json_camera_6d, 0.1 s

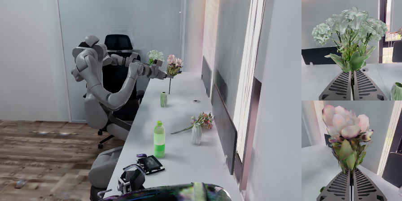R 157 -177 1994, 72 10 69, 65 27 -71, 6. L 16 -293 2322, 98 17 13, 4 46 -89, 5. Camera 809, 0 -94 -34
{"right": {"position": [0.157, -0.177, 1.994], "rotation": [0.255, -0.959, -0.125, 0.650, 0.266, -0.712], "gripper": 0.006}, "left": {"position": [0.016, -0.293, 2.322], "rotation": [0.216, -0.872, -0.440, 0.038, 0.458, -0.888], "gripper": 0.005}}

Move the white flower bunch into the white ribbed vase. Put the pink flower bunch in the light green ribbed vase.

{"right": {"position": [0.143, -0.199, 2.047], "rotation": [0.215, -0.970, -0.110, 0.726, 0.234, -0.646], "gripper": 0.000}, "left": {"position": [0.016, -0.293, 2.322], "rotation": [0.215, -0.872, -0.440, 0.039, 0.458, -0.888], "gripper": 0.000}}
